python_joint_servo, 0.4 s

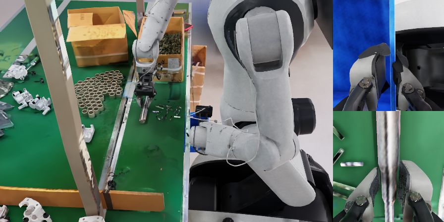R joints 2 -63 -45 -84 -26 -21 14, 372 -82 20, -2 43 -90, 100 4 0, 21. L joints 97 -69 -43 -86 110 -38 -5, 99 -27 -68, -5 -73 -68, -100 2 5, 2. Camera 138 959 911, 10 -75 -65, -99 -13 0
right.servo_j([0.042, -1.091, -0.794, -1.463, -0.462, -0.361, 0.252])
right.gripper.move(0.021)
left.servo_j([1.690, -1.208, -0.755, -1.509, 1.924, -0.660, -0.085])
left.gripper.move(0.002)

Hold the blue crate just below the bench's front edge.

right.servo_j([0.038, -1.096, -0.797, -1.459, -0.464, -0.361, 0.256])
right.gripper.move(0.000)
left.servo_j([1.666, -1.251, -0.722, -1.485, 1.904, -0.657, -0.135])
left.gripper.move(0.000)
